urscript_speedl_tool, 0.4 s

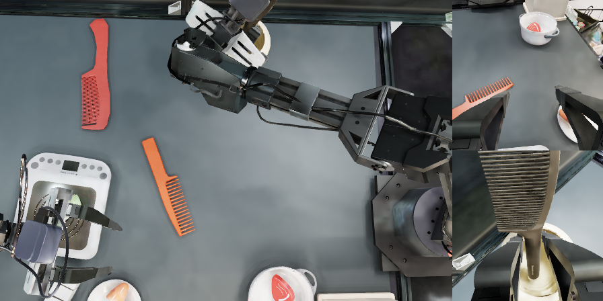R 110 740 350, 52 62 59, 75 0 -66, 20. L -115 710 -42, 90 39 -17, -16 -6 -99, 54. Camera 854, 9 98 16, 100 -9 0

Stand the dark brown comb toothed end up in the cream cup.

speedl(in_tool([-0.002, -0.001, 0.001, 0.00, 0.00, 0.00]), a=5) # right
rq_move(255) # right
speedl(in_tool([0.000, 0.000, 0.000, 0.00, 0.00, 0.00]), a=5) # left
rq_move(0) # left
